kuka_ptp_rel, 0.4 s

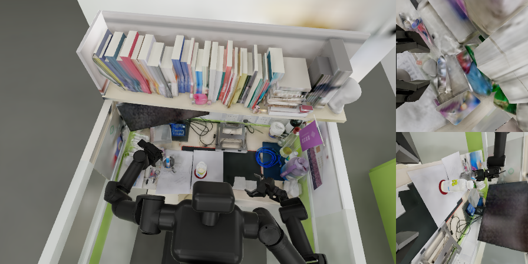R joints 50 -42 -25 -131 -27 7 48, 274 -235 201, 45 79 -42, 87 -50 0, 106. L joints -16 49 -25 -89 138 19 83, 397 347 44, -2 -3 -100, 82 -57 0, 49. Camera -101 50 1435, 48 3 -88, 9 -100 2

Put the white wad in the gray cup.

R: GRIP(106.3)
L: PTP_REL {A1 -1.87, A2 1.54, A3 -3.58, A4 0.57, A5 1.79, A6 -1.93, A7 -1.20}
L: GRIP(50.0)
